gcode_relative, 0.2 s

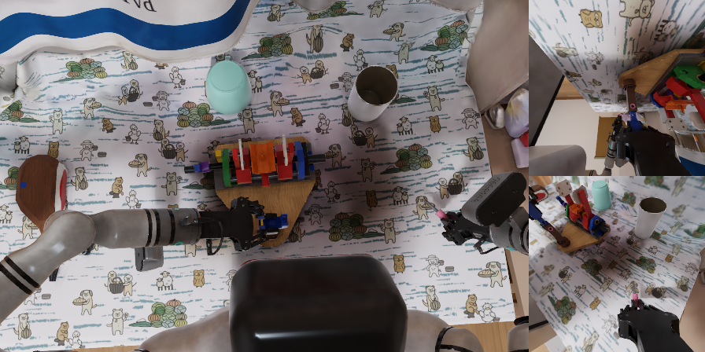R 187 -327 65, 25 24 -94, 63 -77 -3, 12. L 194 16 142, 3 -87 -50, 100 3 1, 20. Camera 109 28 964, 20 -1 -98, -7 -100 0

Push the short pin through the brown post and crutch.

T1 G91 G1 X1.1 Y50.2 Z9.5 A1.1 B-0.1 C10.9 S0.0
T2 G91 G1 X0.0 Y0.0 Z0.0 A0.0 B0.0 C0.0 S0.0
